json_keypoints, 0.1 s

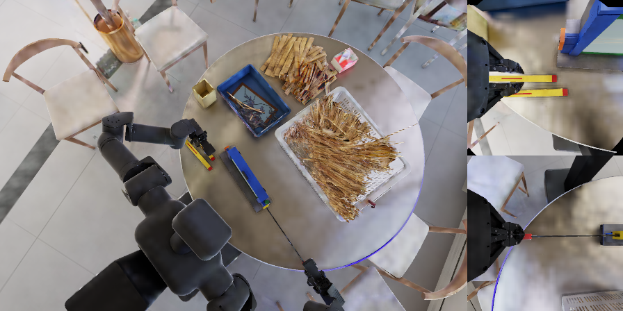R 288 -457 118, 2 17 -99, 100 -9 0, 0. L 266 369 59, 0 1 -100, -100 1 0, 24. Camera 182 -24 1450, 13 16 -98, 78 -62 0
{"right": {"points": [285.9, -477.4, 236.0, 278.0, -456.6, 117.6, 297.9, -458.4, 117.7]}, "left": {"points": [266.1, 368.4, 179.1, 244.2, 369.3, 59.2, 287.8, 369.0, 59.1]}}

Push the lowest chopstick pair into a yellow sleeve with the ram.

{"right": {"points": [284.2, -479.2, 235.2, 276.0, -458.9, 116.8, 295.9, -460.7, 116.8]}, "left": {"points": [266.2, 368.3, 179.2, 243.8, 369.1, 59.3, 288.2, 368.9, 59.2]}}
